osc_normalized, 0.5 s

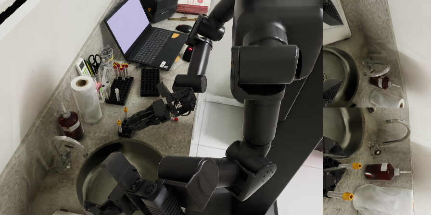R 392 88 70, 85 38 -36, 40 -92 -4, 23. L 376 442 241, 76 -31 -58, -38 -92 -1, 103. Camera 145 741 932, 12 -66 -74, -98 -18 0

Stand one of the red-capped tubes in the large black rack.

[-0.122, -0.097, 0.058, 0.107, -0.206, 0.515, 0.54, 0.000, 0.000, 0.000, 0.000, 0.000, 0.000, -1.00]
